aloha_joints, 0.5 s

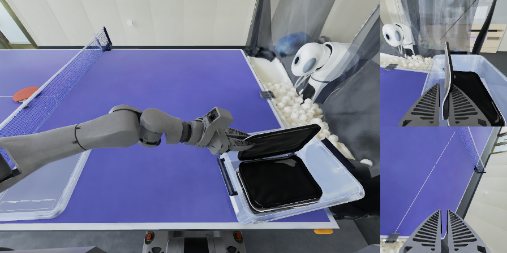R joints 82 -41 -108 -88 21 -12 63, 692 -83 579, 61 28 -74, 60 45 66, 13. L joints 12 55 65 -138 -54 32 -5, 359 -181 219, 17 -89 -42, -98 -19 0, 21. Base. Head 0 49. Camera 50 25 650, 66 -1 -75, -1 -100 0
[0.204, 0.956, 1.137, -2.406, -0.950, 0.553, -0.092, 0.18, 1.439, -0.723, -1.877, -1.535, 0.373, -0.207, 1.093, 0.11, 0.000, 0.000, 0.000, -0.002, 0.847]

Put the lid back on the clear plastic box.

[-0.046, 0.645, 1.032, -2.349, -1.488, 1.083, 0.286, 0.38, 1.439, -0.723, -1.877, -1.535, 0.373, -0.207, 1.093, 0.11, 0.000, 0.000, 0.001, -0.002, 0.846]
